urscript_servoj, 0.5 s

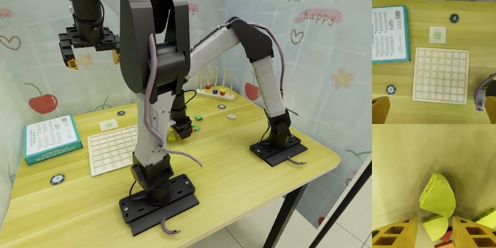R joints 55 117 78 -55 7 -38, 216 51 15, 5 -10 -99, 100 7 5, 34. L joints 14 77 99 -84 5 12, 274 281 312, 47 2 -88, 2 -100 -2, 94. Camera -331 327 474, 73 -40 -56, -48 -88 0
servoj([0.9670, 2.0351, 1.3673, -0.9645, 0.1139, -0.6680]) # right
rq_move(163) # right
servoj([0.2417, 1.3477, 1.7208, -1.4682, 0.0952, 0.2053]) # left
rq_move(0) # left

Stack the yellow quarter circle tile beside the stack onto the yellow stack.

servoj([0.9670, 2.0358, 1.3643, -0.9645, 0.1139, -0.6680]) # right
rq_move(202) # right
